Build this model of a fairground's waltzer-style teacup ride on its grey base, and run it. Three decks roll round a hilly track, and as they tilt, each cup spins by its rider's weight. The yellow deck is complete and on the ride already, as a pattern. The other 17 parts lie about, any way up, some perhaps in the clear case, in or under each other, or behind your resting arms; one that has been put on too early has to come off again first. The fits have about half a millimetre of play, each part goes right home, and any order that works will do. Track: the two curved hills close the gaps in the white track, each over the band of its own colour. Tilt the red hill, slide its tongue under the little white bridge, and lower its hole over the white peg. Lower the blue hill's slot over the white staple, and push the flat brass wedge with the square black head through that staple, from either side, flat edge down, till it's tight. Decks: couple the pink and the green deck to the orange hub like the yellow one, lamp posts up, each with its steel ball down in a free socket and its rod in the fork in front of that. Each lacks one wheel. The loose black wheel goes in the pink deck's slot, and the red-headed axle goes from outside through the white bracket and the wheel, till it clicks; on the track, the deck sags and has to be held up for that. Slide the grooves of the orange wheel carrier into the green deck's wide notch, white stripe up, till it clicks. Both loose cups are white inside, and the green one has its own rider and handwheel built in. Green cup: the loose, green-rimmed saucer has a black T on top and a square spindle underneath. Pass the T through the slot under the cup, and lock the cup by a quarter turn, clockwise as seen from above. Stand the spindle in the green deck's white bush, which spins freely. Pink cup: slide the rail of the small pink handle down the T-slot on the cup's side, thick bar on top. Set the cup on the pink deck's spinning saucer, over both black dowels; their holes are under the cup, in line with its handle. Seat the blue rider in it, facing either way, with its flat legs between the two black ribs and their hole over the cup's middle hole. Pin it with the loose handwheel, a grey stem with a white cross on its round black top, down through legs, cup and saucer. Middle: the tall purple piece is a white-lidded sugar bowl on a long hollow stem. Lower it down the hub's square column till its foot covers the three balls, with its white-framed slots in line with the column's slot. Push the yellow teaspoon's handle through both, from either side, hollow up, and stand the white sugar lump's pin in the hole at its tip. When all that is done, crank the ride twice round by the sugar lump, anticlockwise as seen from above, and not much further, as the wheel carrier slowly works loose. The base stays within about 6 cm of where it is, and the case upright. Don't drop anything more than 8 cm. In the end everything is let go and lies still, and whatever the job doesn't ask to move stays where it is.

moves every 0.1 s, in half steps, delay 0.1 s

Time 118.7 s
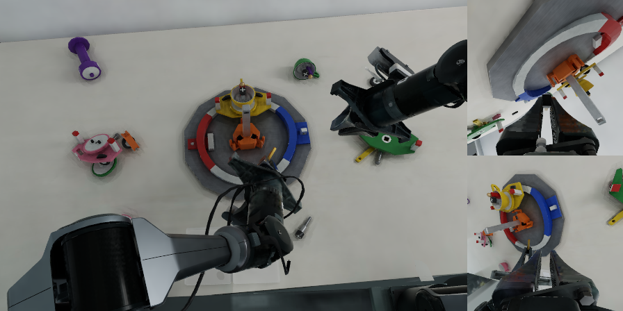C564 R540634330449585513580553471014 L509654323505557582424449540012

R428522498469490514500 L498498500
R438518497475490513500 L498498502
R440520495475492513500
R442518493475492511500
